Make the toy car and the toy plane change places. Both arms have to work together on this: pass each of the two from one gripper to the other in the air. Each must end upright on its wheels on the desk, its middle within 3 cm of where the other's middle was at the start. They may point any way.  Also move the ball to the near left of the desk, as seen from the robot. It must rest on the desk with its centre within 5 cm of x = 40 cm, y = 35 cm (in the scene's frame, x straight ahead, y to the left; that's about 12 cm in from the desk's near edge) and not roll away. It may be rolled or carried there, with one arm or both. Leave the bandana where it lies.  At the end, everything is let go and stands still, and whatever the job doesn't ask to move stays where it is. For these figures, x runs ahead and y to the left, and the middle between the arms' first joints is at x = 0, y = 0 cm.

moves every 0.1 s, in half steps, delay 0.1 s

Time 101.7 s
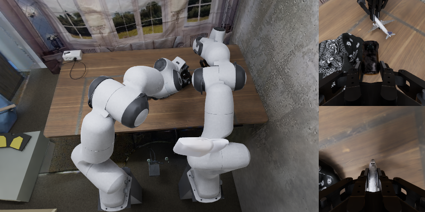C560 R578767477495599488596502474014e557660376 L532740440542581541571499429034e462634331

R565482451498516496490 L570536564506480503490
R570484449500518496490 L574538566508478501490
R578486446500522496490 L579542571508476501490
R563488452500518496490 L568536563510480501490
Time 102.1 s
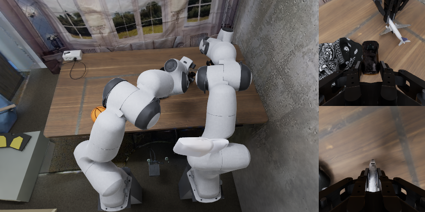C560 R590764470495599488594501466014e560655372 L543745446538581545578498438034e473643333

R565486453500520496490 L570544562510480503490
R565486453500522496490 L570548564510478501490
R572484449500524496490 L574552566510476501490
R559488456500522498490 L564546557510482501490
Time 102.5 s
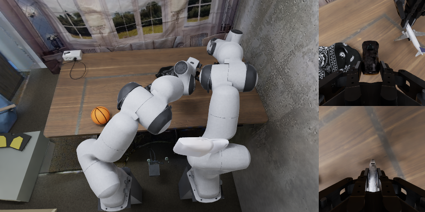C560 R601762464495599488591500459014e563651369 L553750452534579551584499446034e483653334

R561486456502522498490 L563558555510482501490
R561486456502522498490 L559568552508482501490
R567486455502524496490 L559576554508478501490
R559486458500522496490 L553586550508480501490
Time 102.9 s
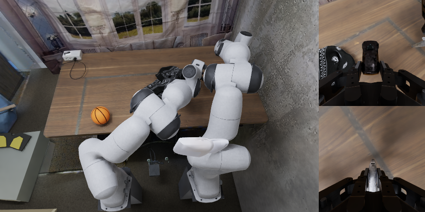C560 R611761458494599490587500452014e567648367 L560758456530578555589498454034e492666334

R548488465500520498490 L548588543510484501490
R533490473500516498490 L540584536510488503490
R516494484500512498490 L527562531508492503490
R505498490500510498490 L517548526508496503490
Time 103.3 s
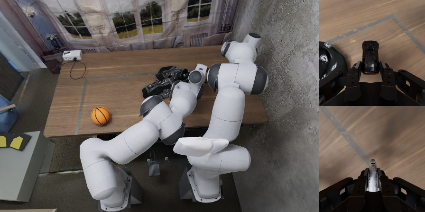C560 R618759454493599490585500447014e569647365 L566769460526577558592499460034e497679335

R499500494500508498490 L512540521506498503490
R498500496500508496490 L508534519
R500498496500508496490 L504532519
R500498496500508496490 L502526520
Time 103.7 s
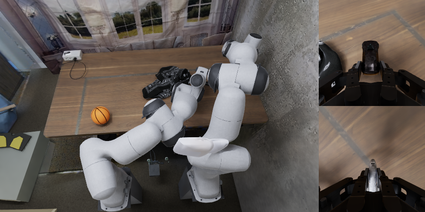C560 R618759454493599491584501446014e569646365 L567774460526577558592500460034e498685336

R498498496498506498490 L500526522
R498498496 L500526522
L500526520
L502526520
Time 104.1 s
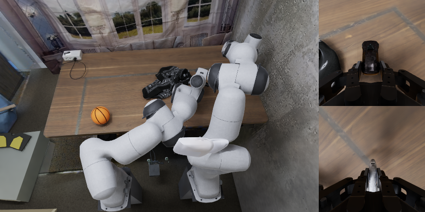C560 R618759453493599491582500443014e569646364 L567777460525577558592500460034e499687336

L502524518
L502522518
L502518518506498499490
L502514520506498499490
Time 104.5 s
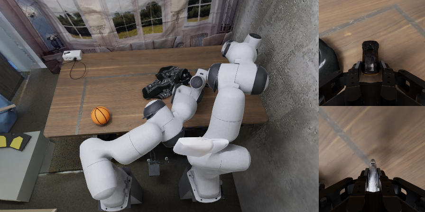C560 R618759453494599491582500443014e568646364 L567779460525577558592500460034e499688336

L502510520506498499490
L502510518504498498490
L502508518504498498490
L502510518504498498490
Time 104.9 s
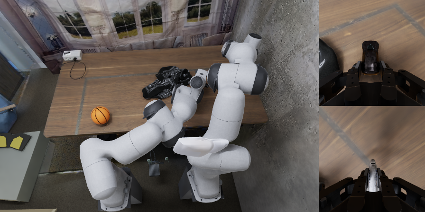C560 R618759453494599491582500443014e568646364 L567779460525577558592500460034e498689337

L502510516
L501508512
L503506506
hold
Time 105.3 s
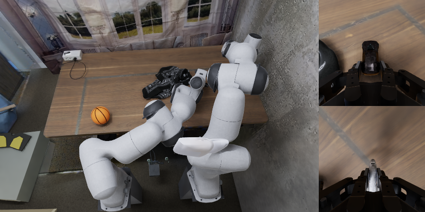C560 R618759453494599490582500443014e568646364 L567781463525576560592501461034e498692338

L504496496
L502494496
L498494496
L496496496
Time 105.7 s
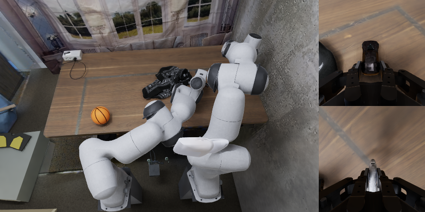C560 R618759453494599490582500443014e568646364 L568780463525576560592501461034e498693338

L496498496
L496498496
L496498496
L496498496
L496498496
L494498497500498500531
L494498497500498500531
L494500497500498500531
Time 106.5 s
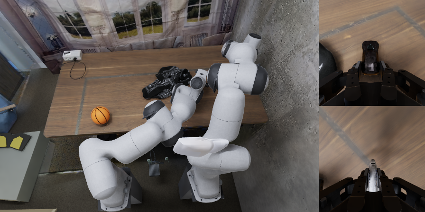C560 R618759453494599490582499443014e568646364 L568780463526575560592500461041e498692338

L494500497500500500523
L496502496500500500511
L498502496
hold
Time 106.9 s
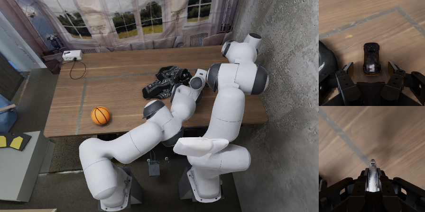C560 R618759453494599490582499443014e568646364 L567780462525576560592500461064e498692338

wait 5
L500492496
L499486494
L494464483500500502521
L491446475500500502521
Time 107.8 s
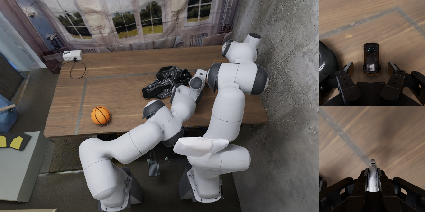C560 R618759453494599490582499443014e568646364 L567779462526575561592500461066e498689337

L478430461498504504519
L467418454495506506507
L466438460495506506500
R496500500 L453444453491512509500
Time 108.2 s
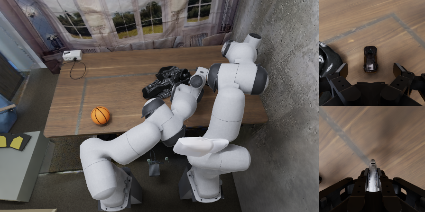C560 R618759453494599490582499443014e568646364 L566770459526575560591501459085e498680335

R490498497502502500490 L441452450491520511500
R490498497 L446464456491518511500
R469494485502510498490 L436462455491524511500
R449490473502518498490 L428460456491528513500
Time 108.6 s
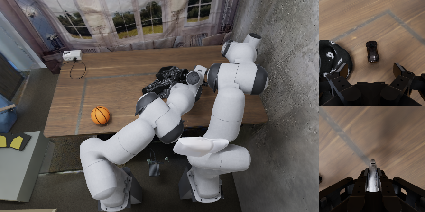C560 R618759453494599490582499443014e568645364 L559762451528579555586505450085e492665333

R441488468502518498490 L432466463491526511500
R424482458504522498490 L429464464491526509500
R413478447504526498490 L431466465491526509500
R406474438504530498490 L432468463489526509500
